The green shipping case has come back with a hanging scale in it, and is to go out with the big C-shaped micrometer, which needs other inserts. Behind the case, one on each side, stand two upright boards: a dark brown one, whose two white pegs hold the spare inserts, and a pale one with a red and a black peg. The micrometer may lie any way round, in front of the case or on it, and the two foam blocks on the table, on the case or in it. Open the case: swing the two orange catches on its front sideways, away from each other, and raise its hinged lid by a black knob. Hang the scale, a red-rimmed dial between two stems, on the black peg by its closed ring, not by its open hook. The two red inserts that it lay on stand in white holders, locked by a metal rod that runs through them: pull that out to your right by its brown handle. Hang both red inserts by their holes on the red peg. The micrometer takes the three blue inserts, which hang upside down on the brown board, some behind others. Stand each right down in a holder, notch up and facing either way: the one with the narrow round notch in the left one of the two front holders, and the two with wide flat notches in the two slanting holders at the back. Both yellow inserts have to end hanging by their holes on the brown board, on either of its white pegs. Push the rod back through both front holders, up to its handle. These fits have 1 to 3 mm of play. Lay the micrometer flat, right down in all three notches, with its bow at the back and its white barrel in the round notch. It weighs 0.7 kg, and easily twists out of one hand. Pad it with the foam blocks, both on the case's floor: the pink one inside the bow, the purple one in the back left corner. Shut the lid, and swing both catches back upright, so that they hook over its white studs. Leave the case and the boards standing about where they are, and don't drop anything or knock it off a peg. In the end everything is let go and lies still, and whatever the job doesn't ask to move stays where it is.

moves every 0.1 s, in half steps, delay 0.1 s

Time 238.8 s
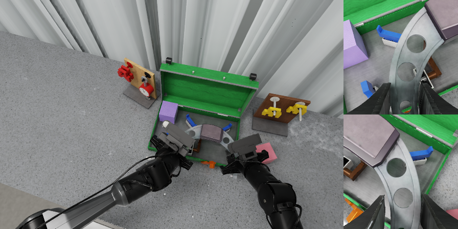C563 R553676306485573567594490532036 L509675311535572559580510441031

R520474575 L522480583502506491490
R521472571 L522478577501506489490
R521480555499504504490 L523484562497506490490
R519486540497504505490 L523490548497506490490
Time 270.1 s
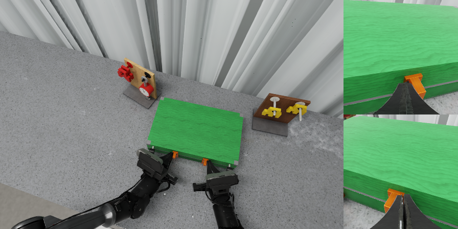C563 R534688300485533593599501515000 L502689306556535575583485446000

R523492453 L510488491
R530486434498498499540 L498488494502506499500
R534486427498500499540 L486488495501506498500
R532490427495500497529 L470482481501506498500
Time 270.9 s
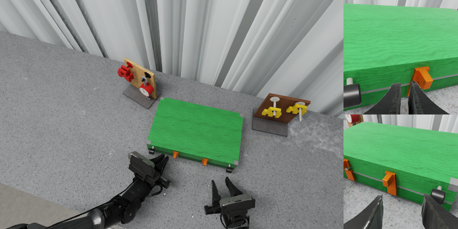C563 R541680283483530594598501518040 L495686302556533576583485446021

R511520487493500496500 L449478447498504501508
R508522492493500496500 L462486456
R507522494493500496500 L471492462499506502500
R507522494493500496500 L486500473499506504500
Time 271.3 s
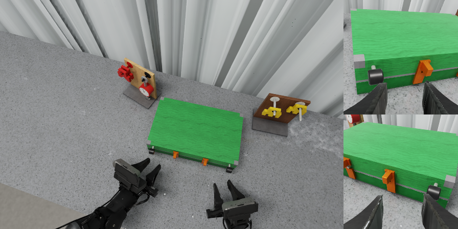C563 R542680281483530594598501518040 L487681296556532577583484447039

R507522496493500496500 L497504480499506504500
R505518497493500498500 L502506485499506504500
R501512498 L505506486499508502500
R499508498 L505506486499508502500
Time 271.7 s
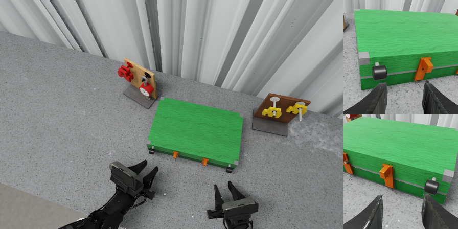C563 R543682280483533593598500518040 L485681295555533577583484447039

R500504500 L505506488499506502500
L506506490499506502500
L504504493
L503502495
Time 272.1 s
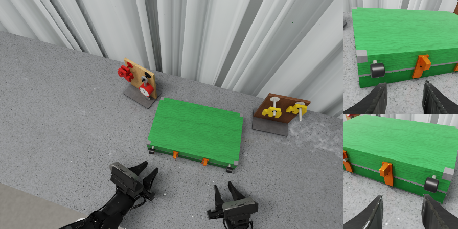C563 R543682280483533593598500518040 L485681293556533576582485445039

hold
hold
hold
hold
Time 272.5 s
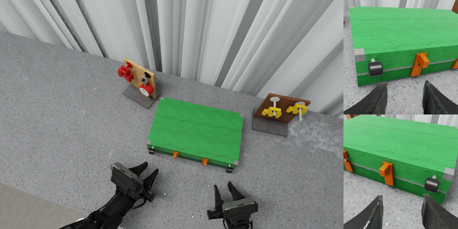C563 R543682280483534593598500518040 L486682293557534575582485444039

hold
hold
hold
hold
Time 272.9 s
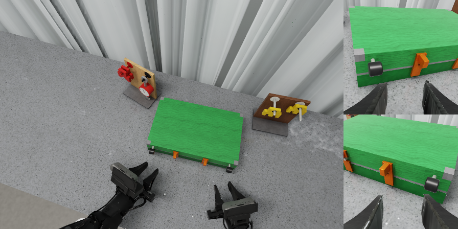C563 R543682280483534593598500518040 L486682293557534575582485444039

hold
hold
hold
hold
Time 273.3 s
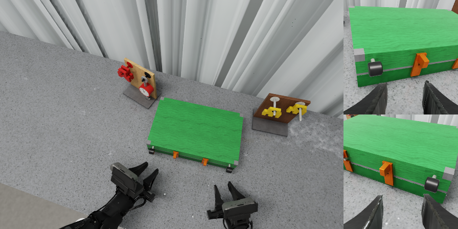C563 R543682280483534593598500518040 L486682293557534575582485444039

hold
hold
hold
hold
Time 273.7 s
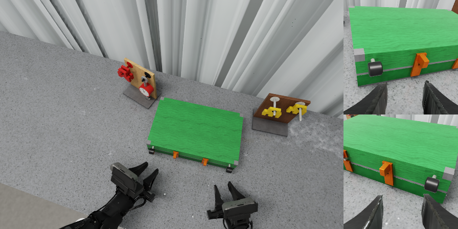C563 R543682280483534593598500518040 L486682293557534575582485444039

done
